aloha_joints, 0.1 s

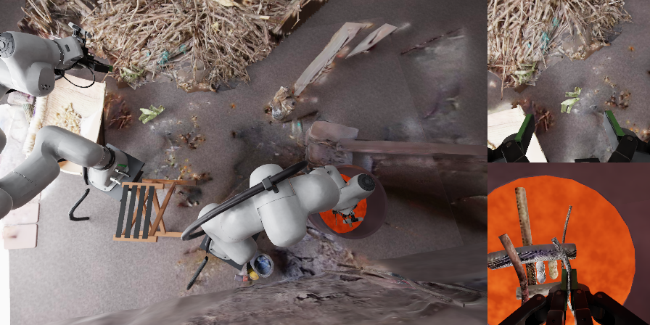R joints -16 20 -30 -130 -3 145 100, 340 -764 234, -17 -11 -98, -65 76 3, 7. L joints 4 -63 6 -161 2 127 10, 353 412 561, 50 0 -87, -1 -100 -1, 91. Camera 91 -384 1424, 19 10 -98, 47 -88 0
[0.073, -1.096, 0.100, -2.803, 0.031, 2.225, 0.179, 1.00, -0.283, 0.346, -0.515, -2.267, -0.060, 2.527, 1.738, 0.08]

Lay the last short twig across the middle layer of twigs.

[0.073, -1.096, 0.100, -2.803, 0.031, 2.225, 0.179, 1.00, -0.303, 0.370, -0.499, -2.255, -0.036, 2.542, 1.703, 0.00]
